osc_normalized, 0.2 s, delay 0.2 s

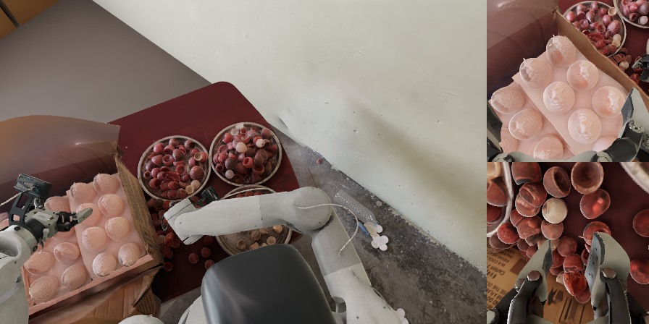R 358 175 65, 28 9 -96, -79 -54 -28, 35. L 360 439 342, 75 -30 -58, -39 -92 -2, 126. Camera 43 17 1169, 42 -3 -91, -9 -100 -1

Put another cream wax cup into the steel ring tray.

[0.022, 0.012, -0.015, -0.049, -0.029, 0.040, 0.46, 0.000, 0.000, 0.000, 0.000, 0.000, 0.000, -1.00]
